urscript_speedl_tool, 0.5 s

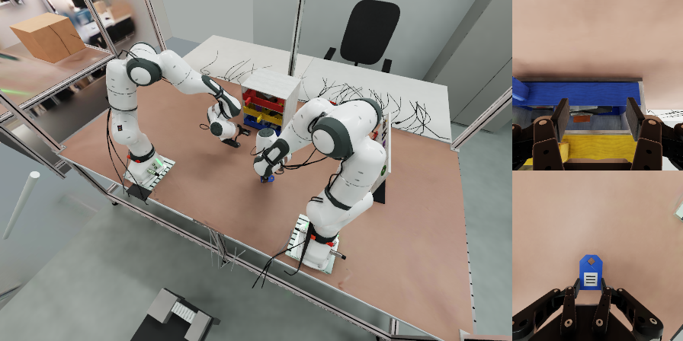R 43 1011 688, 0 100 0, 11 0 -99, 47. L -71 977 1036, 36 65 67, -88 0 47, 60. Camera 1069, 0 81 59, 100 0 0

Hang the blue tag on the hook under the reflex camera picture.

speedl(in_tool([0.100, -0.056, -0.033, 0.01, 0.05, 0.09]), a=5) # right
rq_move(232) # right
speedl(in_tool([0.000, 0.000, 0.000, 0.00, 0.00, 0.00]), a=5) # left
rq_move(81) # left
